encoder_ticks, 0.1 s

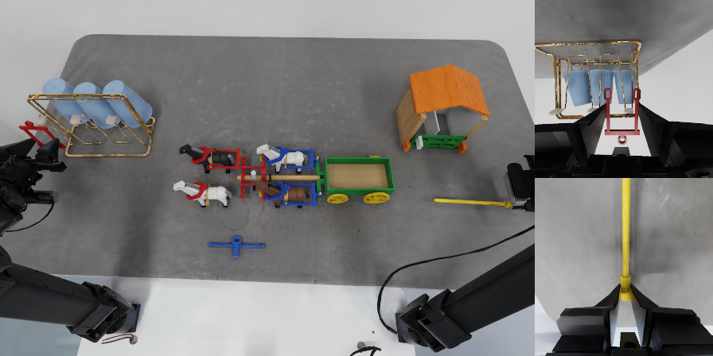R joints -45 118 88 -58 -1 -133, 274 -584 33, 0 -1 -100, 100 -5 0, 15. L joints 50 95 40 29 46 -159, 362 522 128, 94 0 -33, 0 100 2, 51. Camera 3 -16 717, 43 3 -90, 3 -100 -2
1539,3386,3048,1390,2040,539,15,2612,3131,2505,2377,2573,235,51

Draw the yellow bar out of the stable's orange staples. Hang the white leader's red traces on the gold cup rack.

1539,3386,3051,1383,2039,535,0,2615,3167,2500,2459,2581,205,41
